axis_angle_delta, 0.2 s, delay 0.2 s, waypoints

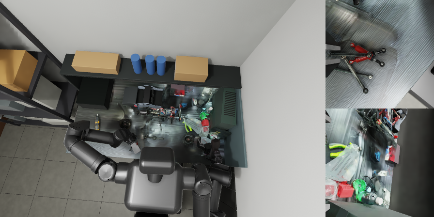R 257 -326 222, 79 23 -57, 26 -97 -3, 107. L 217 218 49, 0 0 -100, -61 79 0, 14. Camera 65 -19 1357, 32 1 -95, 8 -100 2

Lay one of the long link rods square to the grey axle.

left position: -0.2 0.1 -2.2; rotation: 0.57 0.82 0.06 0.4; gripper: 1.3
